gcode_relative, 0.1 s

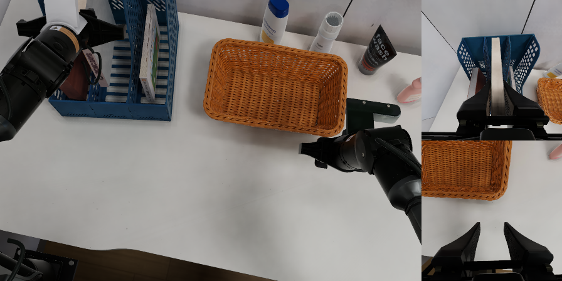R 336 -204 128, 21 8 -97, 9 -99 -6, 46. L 442 280 298, 76 15 -63, 17 -99 -4, 17. Camera 64 -18 937, 30 6 -95, 20 -98 0

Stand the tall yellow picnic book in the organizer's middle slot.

T1 G91 G1 X0.0 Y0.0 Z0.0 A0.0 B0.0 C0.0 S46.0
T2 G91 G1 X0.4 Y-0.3 Z-19.9 A0.0 B0.0 C0.0 S0.0
